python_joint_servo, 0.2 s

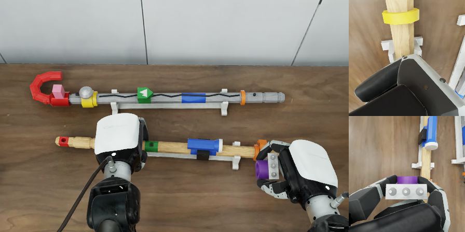R joints -14 0 -11 -30 -71 11 62, 428 -159 74, 15 47 -87, 98 1 18, 35, tips -5 128 181, -7 181 177, -16 123 109, -30 128 112, -51 130 118. L joints -22 -15 0 -7 101 13 -46, 493 74 33, 10 -34 -94, 98 -11 15, 22, tips 46 141 167, 43 180 163, 39 129 100, 54 130 101, 76 130 103. Camera 150 8 844, 46 0 -89, 1 -100 0
right.servo_j([-0.238, 0.002, -0.200, -0.518, -1.237, 0.195, 1.085])
right.gripper.move(0.035)
right.move_thumb(-0.005, 0.128, 0.181)
right.move_index(-0.007, 0.181, 0.177)
right.move_middle(-0.016, 0.123, 0.109)
right.move_ring(-0.030, 0.128, 0.112)
right.move_little(-0.051, 0.130, 0.118)
left.servo_j([-0.388, -0.261, -0.004, -0.128, 1.754, 0.231, -0.806])
left.gripper.move(0.022)
left.move_thumb(0.046, 0.141, 0.167)
left.move_index(0.043, 0.180, 0.163)
left.move_middle(0.039, 0.129, 0.100)
left.move_ring(0.054, 0.130, 0.101)
left.move_little(0.076, 0.130, 0.103)

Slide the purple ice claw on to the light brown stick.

right.servo_j([-0.290, -0.088, -0.272, -0.448, -1.172, 0.196, 1.103])
right.gripper.move(0.000)
right.move_middle(-0.016, 0.124, 0.109)
left.servo_j([-0.388, -0.259, -0.001, -0.129, 1.754, 0.232, -0.805])
left.gripper.move(0.000)
left.move_thumb(0.046, 0.140, 0.167)
left.move_index(0.043, 0.179, 0.163)
